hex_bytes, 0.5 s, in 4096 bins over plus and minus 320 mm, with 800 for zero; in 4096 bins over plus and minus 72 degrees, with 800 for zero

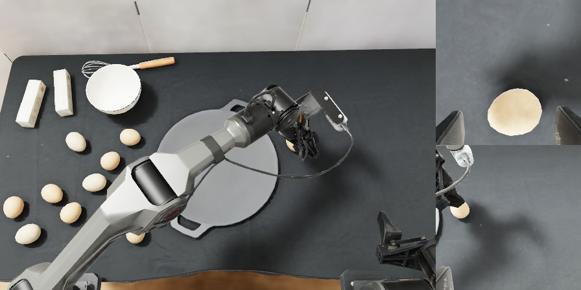R 303 610 124, -1 60 80, 100 -3 4, 90. L 170 787 360, 34 92 21, 50 1 -87, 59. Camera 866, -2 92 38, 100 2 0

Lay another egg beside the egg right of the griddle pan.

8AD6F19EE8F052A6A358A5B16796A78F074762A6A3
